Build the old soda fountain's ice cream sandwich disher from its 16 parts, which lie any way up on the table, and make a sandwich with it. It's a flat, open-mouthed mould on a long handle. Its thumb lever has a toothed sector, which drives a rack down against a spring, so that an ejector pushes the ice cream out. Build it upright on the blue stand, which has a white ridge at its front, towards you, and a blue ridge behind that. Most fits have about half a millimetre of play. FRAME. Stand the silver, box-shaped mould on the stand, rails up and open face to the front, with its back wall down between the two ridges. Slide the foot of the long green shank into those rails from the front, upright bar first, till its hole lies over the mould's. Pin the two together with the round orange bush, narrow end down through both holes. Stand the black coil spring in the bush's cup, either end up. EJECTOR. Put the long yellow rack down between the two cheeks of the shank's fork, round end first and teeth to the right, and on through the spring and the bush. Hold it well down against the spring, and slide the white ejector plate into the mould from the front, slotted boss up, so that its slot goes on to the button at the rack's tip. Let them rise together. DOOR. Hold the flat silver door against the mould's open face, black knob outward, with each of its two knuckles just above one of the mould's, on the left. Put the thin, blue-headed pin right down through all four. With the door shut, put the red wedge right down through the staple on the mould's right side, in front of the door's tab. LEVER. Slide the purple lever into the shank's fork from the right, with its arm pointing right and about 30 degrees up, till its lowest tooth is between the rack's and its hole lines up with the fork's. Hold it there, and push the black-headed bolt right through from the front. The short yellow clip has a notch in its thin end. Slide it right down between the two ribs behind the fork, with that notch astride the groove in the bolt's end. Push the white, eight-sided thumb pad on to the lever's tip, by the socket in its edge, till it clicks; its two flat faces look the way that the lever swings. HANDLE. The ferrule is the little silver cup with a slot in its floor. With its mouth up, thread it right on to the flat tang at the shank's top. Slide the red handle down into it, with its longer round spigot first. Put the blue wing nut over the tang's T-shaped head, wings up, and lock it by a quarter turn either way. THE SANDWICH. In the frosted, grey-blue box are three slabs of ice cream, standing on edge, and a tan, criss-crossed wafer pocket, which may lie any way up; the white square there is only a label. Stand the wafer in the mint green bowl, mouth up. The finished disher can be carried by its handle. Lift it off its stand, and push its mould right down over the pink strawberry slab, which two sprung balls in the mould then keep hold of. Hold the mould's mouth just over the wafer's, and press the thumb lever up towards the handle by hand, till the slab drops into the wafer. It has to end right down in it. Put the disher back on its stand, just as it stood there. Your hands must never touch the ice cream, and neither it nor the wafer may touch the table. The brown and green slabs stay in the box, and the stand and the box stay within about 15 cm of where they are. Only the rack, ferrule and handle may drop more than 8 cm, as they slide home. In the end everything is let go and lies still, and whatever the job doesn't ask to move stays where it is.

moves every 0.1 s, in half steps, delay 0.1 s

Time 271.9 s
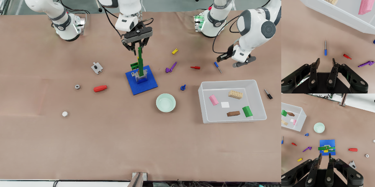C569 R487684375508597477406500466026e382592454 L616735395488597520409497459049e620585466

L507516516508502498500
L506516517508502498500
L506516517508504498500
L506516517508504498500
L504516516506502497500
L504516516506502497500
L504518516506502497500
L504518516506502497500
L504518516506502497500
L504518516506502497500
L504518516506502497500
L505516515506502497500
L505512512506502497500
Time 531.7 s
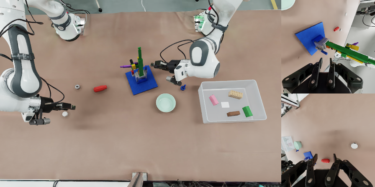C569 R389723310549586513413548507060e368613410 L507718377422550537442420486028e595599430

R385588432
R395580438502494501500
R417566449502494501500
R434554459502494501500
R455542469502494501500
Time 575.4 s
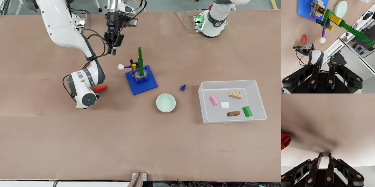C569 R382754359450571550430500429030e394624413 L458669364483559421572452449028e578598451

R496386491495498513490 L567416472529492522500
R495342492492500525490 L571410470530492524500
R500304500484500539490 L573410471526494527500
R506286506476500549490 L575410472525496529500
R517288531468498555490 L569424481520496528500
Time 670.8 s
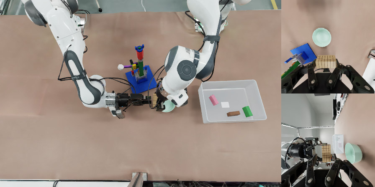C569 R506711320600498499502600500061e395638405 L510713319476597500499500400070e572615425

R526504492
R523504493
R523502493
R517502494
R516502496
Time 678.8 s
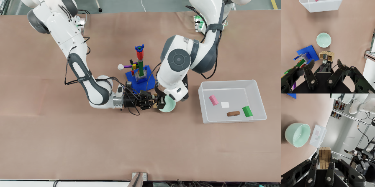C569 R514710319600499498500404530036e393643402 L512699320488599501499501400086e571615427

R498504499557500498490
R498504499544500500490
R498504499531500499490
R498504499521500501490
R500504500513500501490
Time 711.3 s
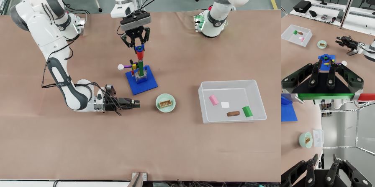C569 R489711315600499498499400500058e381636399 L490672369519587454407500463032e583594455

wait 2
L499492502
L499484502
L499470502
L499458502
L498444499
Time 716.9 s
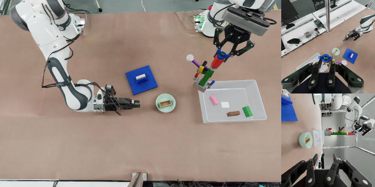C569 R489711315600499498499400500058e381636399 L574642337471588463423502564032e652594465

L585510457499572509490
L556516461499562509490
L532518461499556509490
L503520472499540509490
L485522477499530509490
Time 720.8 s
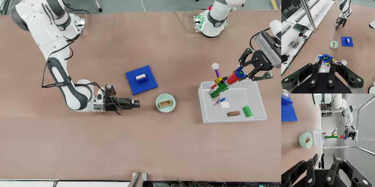C569 R489711315600499498499400500058e381636399 L590658328453586482460498592032e669607451

L512504500
L520506502498502499490
L526510506
L534514509
L541518513
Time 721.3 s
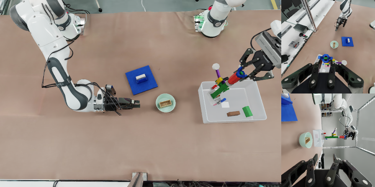C569 R489711315600499498499400500058e381636399 L592658328453586481460498592032e670608452

L546522516501506498490
L547524518501508498490
L543524518501508498490
L537526517499508497490
L526526515499506497490
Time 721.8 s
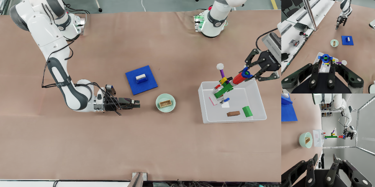C569 R489711315600499498499400500058e381636399 L598661329452586482460497592032e673610453

L517528515499506497490
L512526512499506497490
L508522510499506497490
L509516508498506496490
L509512505498504496490
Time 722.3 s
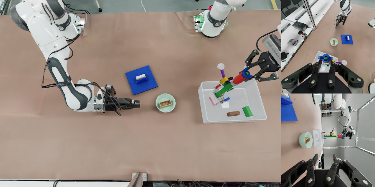C569 R489711315600499498499400500058e381636399 L599663330452586483461496592032e674611454

L509510505498504496490
L510510503
L510510503
L510510503
L509510505
L509510505
L509510505
L510508503
L510508503
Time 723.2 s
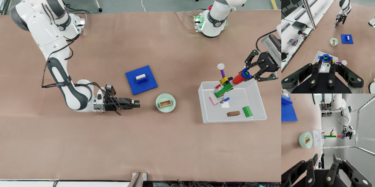C569 R489711315600499498499400500058e381636399 L599664330452586483462497592032e674611454

L510506503
L508506502
L506504501
L506504501
L504504500
L504504500
L504504500
L504504500
L504504500
L504504500
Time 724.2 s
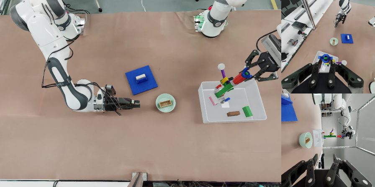C569 R489711315600499498499400500058e381636399 L600664331452586483463497593032e674611454

L504504500
L504502500
hold
hold
hold
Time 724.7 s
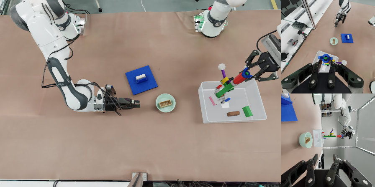C569 R489711315600499498499400500058e381636399 L600665331452586483463498593032e675611455

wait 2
L500502500
L500504500
L500506500
L500508500
L501510498
L503512499
L503512499
L503510499
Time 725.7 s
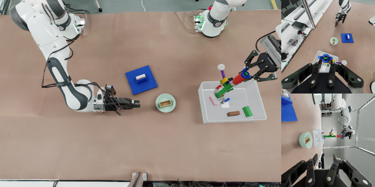C569 R489711315600499498499400500058e381636399 L600666331452586483463498593031e675611455

L503508499
L503506499
L503504499
L503504499
L503502499
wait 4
L501504498
L501506498
L501508498
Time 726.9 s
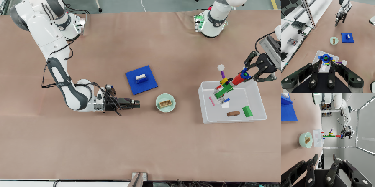C569 R489711315600499498499400500058e381636399 L600667331453586483463498593032e675611455

L500510500
L498510499
L498510499
L498508499
L498508499
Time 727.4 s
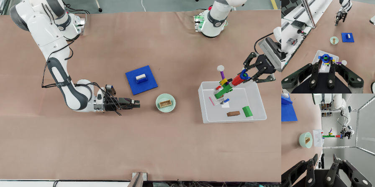C569 R489711315600499498499400500058e381636399 L601669331453586483462498593032e675611455

L498506499
L498504499
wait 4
L498504499
L498506499
L498512499
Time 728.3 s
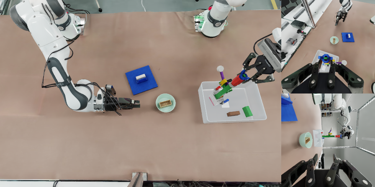C569 R489711315600499498499400500058e381636399 L601670331453586483463498593032e675611455

L498516499
L497520501
L497522501
L496524500
L496524500
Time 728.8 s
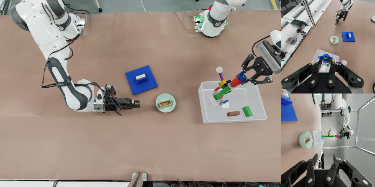C569 R489711315600499498499400500058e381636399 L601673331453586482462498593032e675612455

L497526501
L497526501
L496522500
L494516499
L494510499
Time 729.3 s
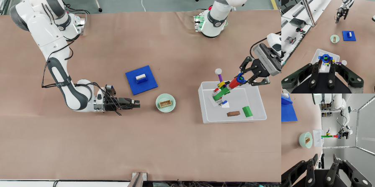C569 R489711315600499498499400500058e381636399 L601677331453587482462498593032e676612455

L494508499
L494504499
L494502499
L494502499
L494502499
L494502499
L497502498
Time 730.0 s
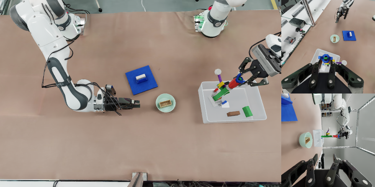C569 R489711315600499498499400500058e381636399 L601678331453587483463499593032e676612454

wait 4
L501494498
L500488500
L500478500
L500468500
L500456500
L499444502
L498436503
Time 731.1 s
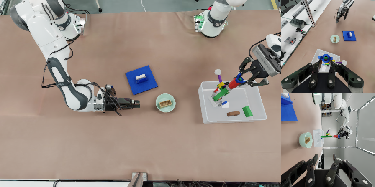C569 R489711315600499498499400500058e381636399 L601676330454587482463499593032e675612454

L497432505
L497434505
L496436507
L495442509
L493448512505498503490
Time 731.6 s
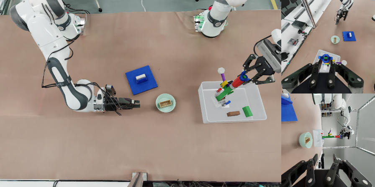C569 R489711315600499498499400500058e381636399 L601669329455587481463501593032e675611454

L490456513504498505490
L490460513504498505490
L490466513504498505490
L492470514506498506490
L492472514507498504490
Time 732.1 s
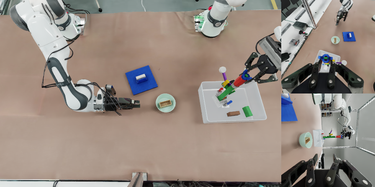C569 R489711315600499498499400500058e381636399 L601667329455587481464502593032e675611454

L492472514507498504490
L492472514506498506490
L490472513504498505490
L490472513504498505490
L490472513504498505490
L490472513504498505490
L490472513504498505490
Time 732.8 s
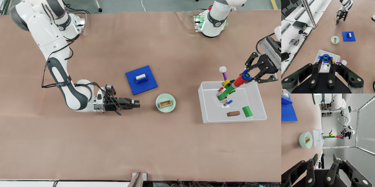C569 R489711315600499498499400500058e381636399 L601667329455587481464501593032e675611454

L491474511504498505490
L495482509504498505490
L500492507
L501498505
L501500505
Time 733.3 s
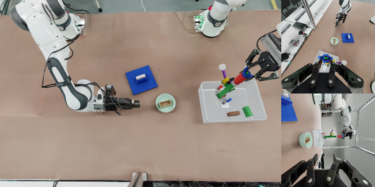C569 R489711315600499498499400500058e381636399 L600663330454587482463500593032e675611455

L501500505
L501500505
L501500505
L500500504
hold
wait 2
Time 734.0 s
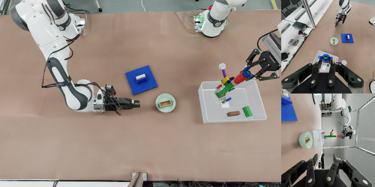C569 R489711315600499498499400500058e381636399 L600663331453586483463498593032e675611455

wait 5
L499490497501496498490
L498478496501492498490
L489444491501480498490
L485414486501468498490
L468386483500452496490
L457374482501442494490
L432378485503430490490
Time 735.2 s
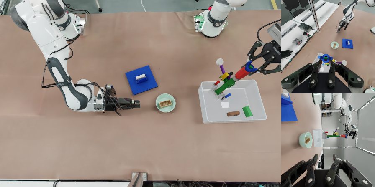C569 R489711315600499498499400500058e381636399 L595646332453584474446495584032e671607459

L410390487504420489490
L387422487504414486490
L371450482503412488490
L363492473503412488490
L360518462500412488490
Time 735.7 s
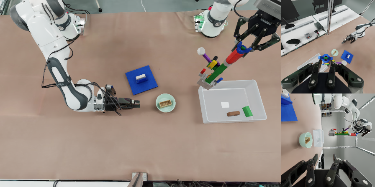C569 R489711315600498498499400500058e381636399 L571628338470587460412492547032e652595464

L366546447500416488490
L374558435496420486490
L392566420495430485490
L409568410492438486490
R504494505489494503480 L431562404490448485490
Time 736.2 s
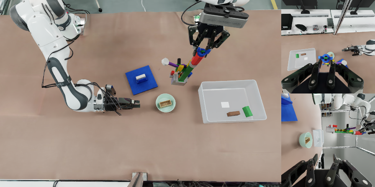C569 R489711315600498498499400500058e381636399 L542639338492590457400492502032e625587460

R511486509479490504480 L446556403491454488490
R523474520459482506460 L461548408490462489490
R533466531444474509460 L467546413492468490490
R534462534443474510463 L480546423492476493490
R532460533450476510479 L491548432492482493490
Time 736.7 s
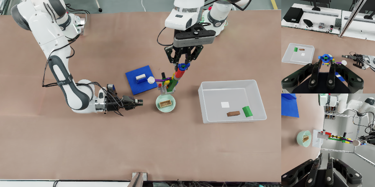C569 R494706316600500506499402522005e383636400 L530650331504590456402495480032e605588453

R521466527464482509495 L503544439492488493490
R513472521477486507500 L513538447492492493490
R503482515487490506500 L517526452494494494490
R496490514491494507500 L519518456494496494490
R493496512494494506500 L522514459493498496490
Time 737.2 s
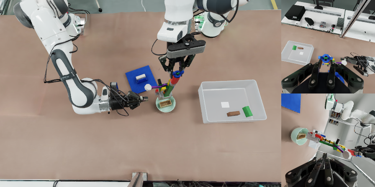C569 R499700319599502511498406535000e385635401 L528657328507589456403496476032e599589451

R493498512494496506500 L522510459493498496490
R492500514494496506500 L521510461493498496490
R492500514494496506500 L522510462494498494490
R492500514494496506500 L521510464494498494490
R490500513496496507500 L522510462494498494490
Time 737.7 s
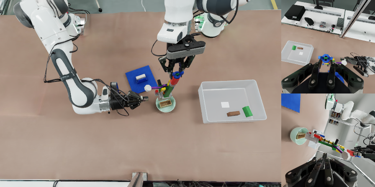C569 R499699319599502511498407535000e385635401 L528658328507589455403495476032e599590451

R491500511496496507500 L522510462494498494490
R491502511496496507500 L522510462494498494490
R491502511496496507500 L522510462494498494490
R490502513496496507500 L522510462494498494490
R490502513496496507500 L520508466494498494490
R490502513496496507500 L516504472496498495490
R490502513496496507500 L510498483496500495490
R490502513496496507500 L504492489
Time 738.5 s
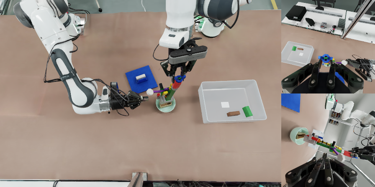C569 R499700319599503512498407536000e385635401 L530660324508589455403496474032e598590450

R491502511497496505500 L502488492
R493500508 L502488492
R494502506 L504488493
R495504504 L504488493
R495504504 L504488493
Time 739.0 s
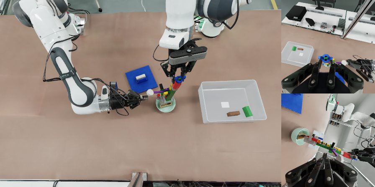C569 R499699320599505513499407537000e385634402 L530660324508589455403496474032e597590450

R495504504 L504488493
R495504504 L504488493
R495502504 L504488493
R495502504 L504490493
R496502502 L503492495
R496500502 L502496497
R496500502
R496500502
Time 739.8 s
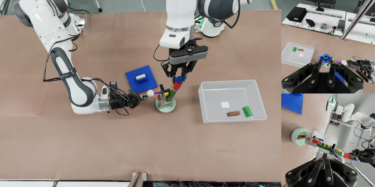C569 R499700320599505514499407537000e385634402 L530659323509588453403496474032e597590450

R496500502
R496502502
R497500501
R497500501
hold
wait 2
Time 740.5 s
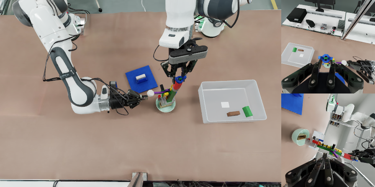C569 R498700320599505514500407537000e385633402 L530659323509588453403497475032e597590450

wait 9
L499504502
L499506502
L499512502
L499518502
L499524502
L500528504
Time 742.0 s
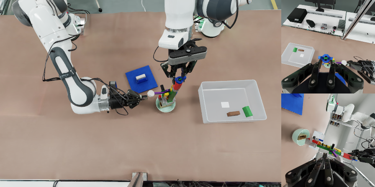C569 R498700320599505514500407537000e385633402 L530660323510588453403498475032e596591449

L500528504
L500530504
L500526504
L500524504
L501520505499498506490
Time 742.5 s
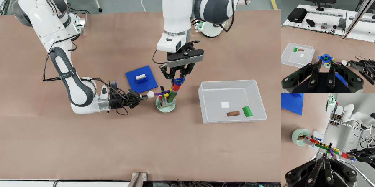C569 R498700320599505514500407537000e385633402 L530663323511588454403499476032e595591449

L501518505499498506490
L502514504499498506490
L502514504497498505490
L502512504497498505490
L502512504499498506490
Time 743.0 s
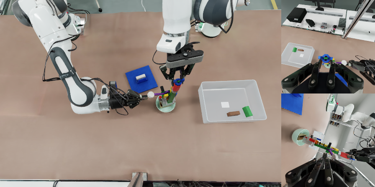C569 R498700320599505514500407537000e385633402 L530664323511588454403500476032e595591449

L501512505499498506490
L501512505499498506490
L501512505499498506490
L501512505499498506490
L501510505499498506490
L503510506499498506490
L503504506
